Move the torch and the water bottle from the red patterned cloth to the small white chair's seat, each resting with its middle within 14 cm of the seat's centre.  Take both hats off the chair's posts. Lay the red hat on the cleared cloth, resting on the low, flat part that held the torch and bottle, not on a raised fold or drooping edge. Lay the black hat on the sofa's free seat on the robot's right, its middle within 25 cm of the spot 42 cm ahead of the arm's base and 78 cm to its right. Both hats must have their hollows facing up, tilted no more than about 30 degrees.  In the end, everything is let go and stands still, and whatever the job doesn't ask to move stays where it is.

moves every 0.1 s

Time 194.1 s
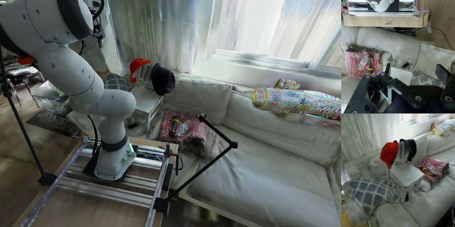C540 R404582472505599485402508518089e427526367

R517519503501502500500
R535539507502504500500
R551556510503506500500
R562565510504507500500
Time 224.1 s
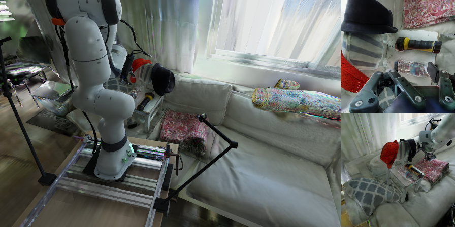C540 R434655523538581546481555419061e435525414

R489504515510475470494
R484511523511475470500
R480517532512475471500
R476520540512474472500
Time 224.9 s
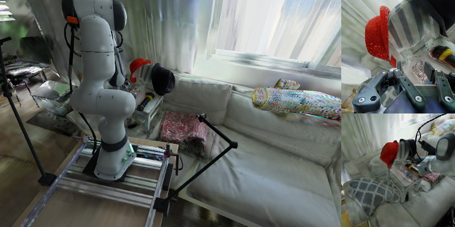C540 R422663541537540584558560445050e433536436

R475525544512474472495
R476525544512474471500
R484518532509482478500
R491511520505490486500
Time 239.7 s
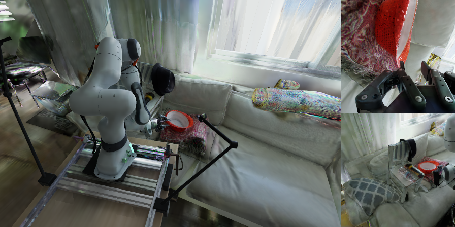C540 R498722491580536547525408529039e437579469

R454405531544511514500
R453408537544513514500
R450413547543514515500
R448417555542516515500
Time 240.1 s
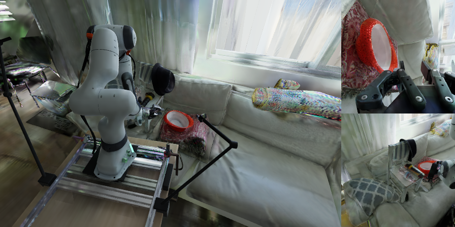C540 R486702501583532546540409491039e434562462

R448421560541517515500
R448425564540518515500
R448429566540518515500
R449433566539519516500
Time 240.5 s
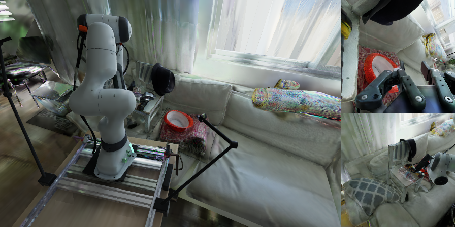C540 R471684518587531539547425454039e431551454

R449436565539519516500
R449437564539520515500
R449438563539521515500
R449438562539521514500
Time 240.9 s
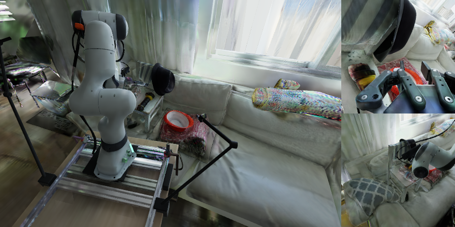C540 R456669537588536532546453425039e429548451

R463452544530516509500
R478468525521510504500
R490483508513507500500
R496491500510505498500
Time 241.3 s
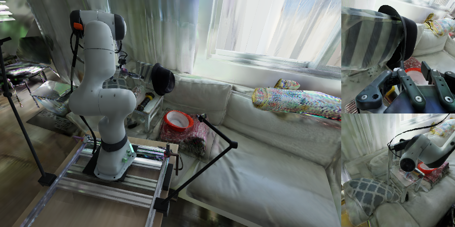C540 R450661546588538530543468415039e427548451

R497492498508504497500
R497490499508503497500
R496490500507502497500
R495491501505501498500
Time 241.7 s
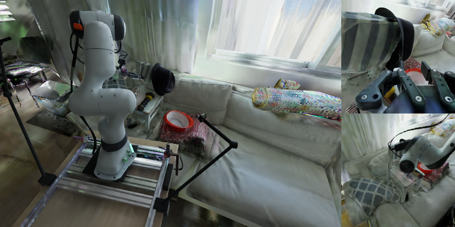C540 R450660545589535529539472413039e426549451

R496494502504501499500
R499497502
hold
R502501500
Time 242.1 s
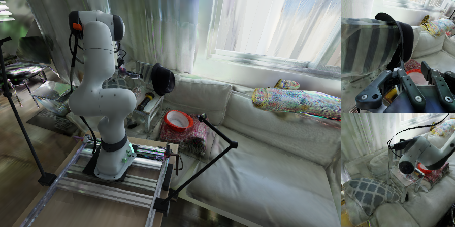C540 R448659545590534529539474411039e425549451

R502501500
R502501500
R502501500
hold
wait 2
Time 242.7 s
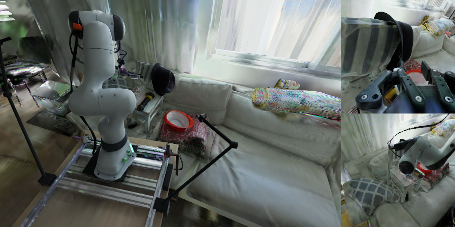C540 R449659545590534529538474411039e426549452

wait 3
R512506513497501499500
R524512526494503497500
R541518530494503497500
R554523530495502498500
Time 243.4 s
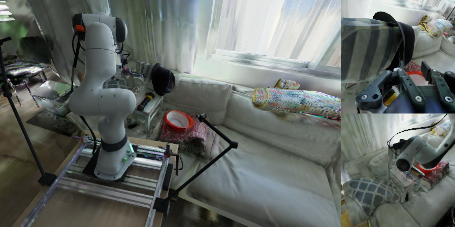C540 R456661549591533525535471411039e427553455

R553524524497501499500
R547522520
R532515516
R520510513498497500500
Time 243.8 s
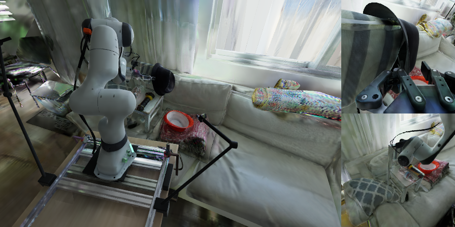C540 R471667554592533523533470410039e433558459

R507505511498497500500
R501502509498497500500
R498501507498497500460
R498500507498497500460
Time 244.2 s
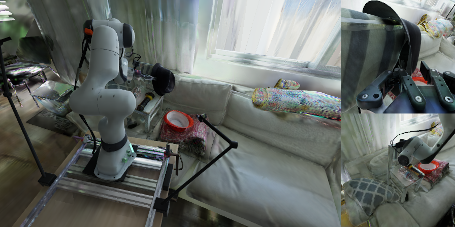C540 R473668555592532523533469411031e433559460

R498500506498497500464
R498500506499497500474
R498500505499498500484
R499500503499499500494
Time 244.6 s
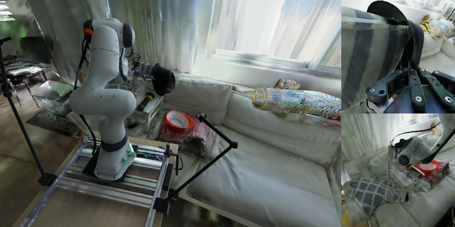C540 R472668556591533524535468412004e433559460

R500499502
hold
hold
hold
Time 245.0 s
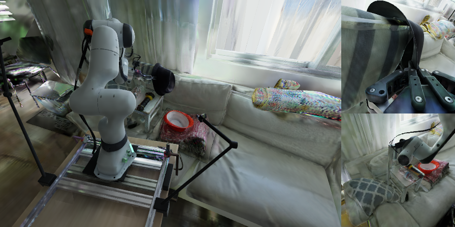C540 R472668556591533524535468412004e433559460

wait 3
R509495495
R519491491
R528487485
R535483480
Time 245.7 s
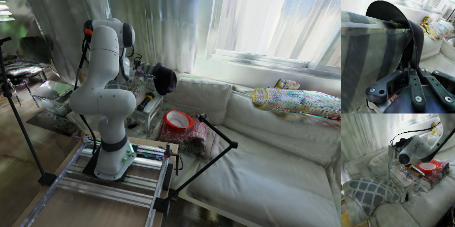C540 R477667556592532524534468412004e434558459

R540482470
R544483461
R547485451
R548487444
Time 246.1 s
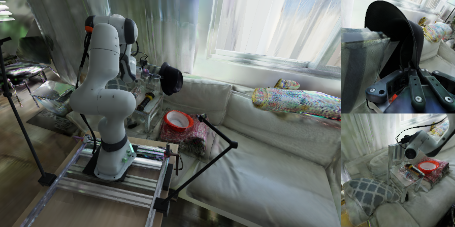C540 R490664550592532523534467412004e439553455

R548488440
R547488438
R531489451
R515491464
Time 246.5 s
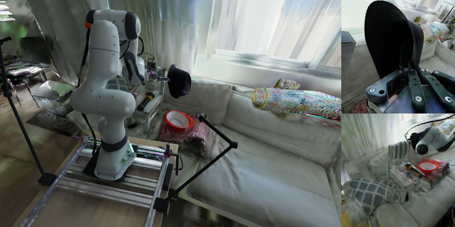C540 R504662538592532523534466412004e443547450

R502492477
R496494485
R496495488
R496496489
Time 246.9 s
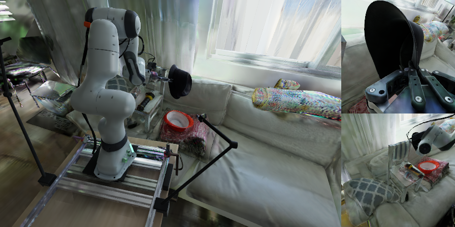C540 R504661535592533524534467412004e444545447

R497496490
R498496492
R500497495
R501499498
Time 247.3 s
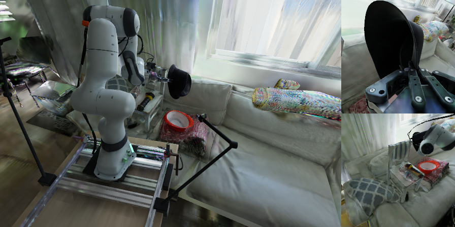C540 R503660533591533524535468412004e443543445

hold
R502502501
R501502502
R501502502
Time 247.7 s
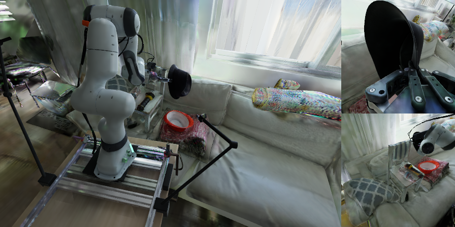C540 R504660532591533524535468412004e444542445

R500502502
R500502502
R500502502
R500502502
R501502502
R501502502
R501502502
R501502502
R501501502
R501501502
R501500502
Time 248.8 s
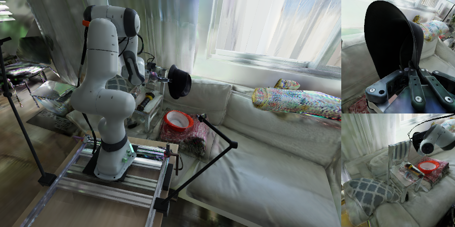C540 R504660533591533524535468412004e444543445

hold
hold
hold
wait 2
R517507487509506502496
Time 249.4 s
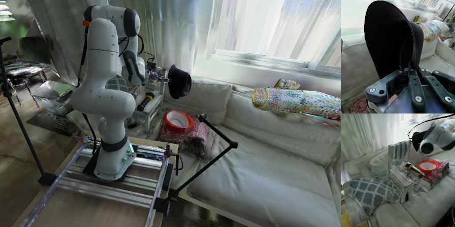C540 R504661533591533524535469411004e444543446

R535515476517513503496
R550523465525519505496
R557528459528521505496
R558529458530522505496
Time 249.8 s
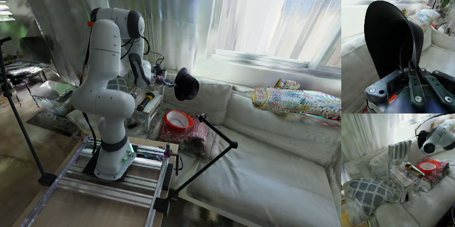C540 R518666523593533515519491402004e449545447

R555529460530522506496
R554528463531522506496
R554527465531522506496
R555527465532522505496
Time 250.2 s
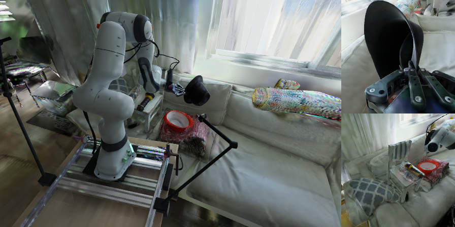C540 R536674511593536503495520402004e457549449

R555528465532522505496
R555529465532522505496
R555530465531522505496
R555532464531522505496
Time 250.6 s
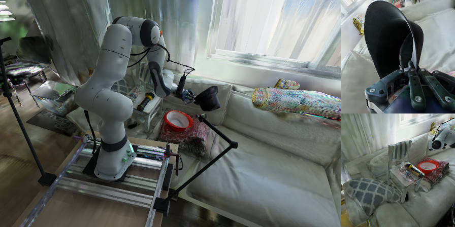C540 R553683499591541493472547416004e467554448

R555534463530521505496
R555538460529521505496
R555541458528521505496
R555545456527521505496
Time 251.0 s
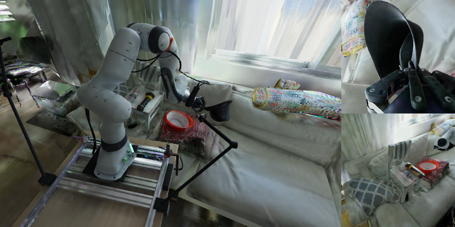C540 R570693485586550486453565441004e478560446

R555548455527521505496
R556550455527520504496
R556551455527520504496
R557551456526520504496
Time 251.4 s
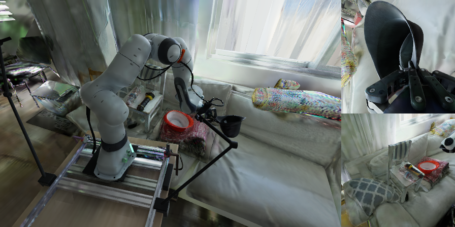C540 R586707469579558482439574470004e491569440

R557551457526520505496
R552553461524518504496
R547555464522516503496
R535559471517512502496
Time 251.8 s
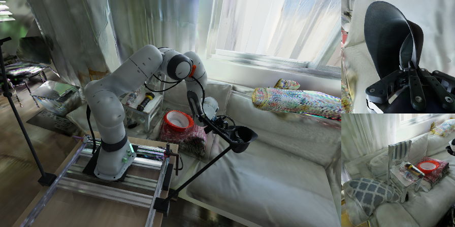C540 R601721453573566481432574499004e503582432

R525563477514509501496
R513567484510505500496
R505570488507503500496
R503561497505501499496
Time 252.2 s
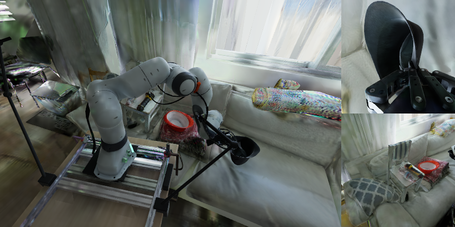C540 R604739443570569481432572509004e509598427

R503550504504500499496
R505537509503500499496
R507527511503500498496
R507520510503500498496
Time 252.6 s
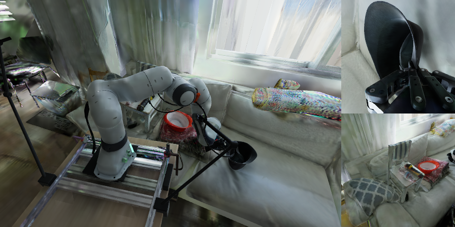C540 R604751443570569482431572509004e510609426

R506516508
R504511506
R504507505
R503504504
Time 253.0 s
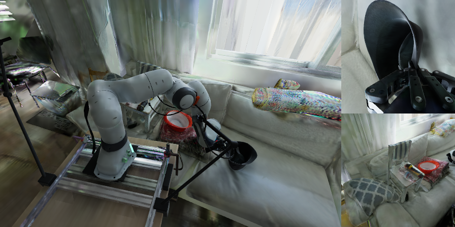C540 R605754444571568483432573510004e509613425

R502503504
R501503503
R500503504
R500502503
